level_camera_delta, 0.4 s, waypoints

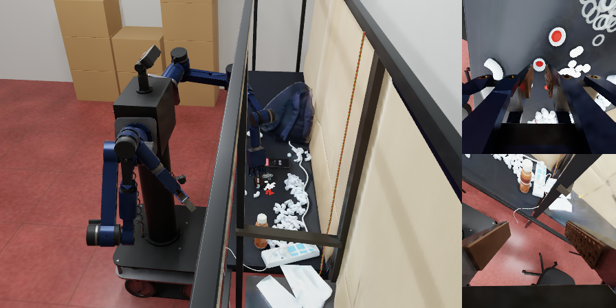R -143 953 1073, 55 84 -6, 38 -31 -87, 75. L 132 1233 1552, 9 98 -19, 91 0 41, 18. Camera 1264, 0 56 83, 100 0 0

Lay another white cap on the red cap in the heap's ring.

R500500500500500500500 L531489497502541501501
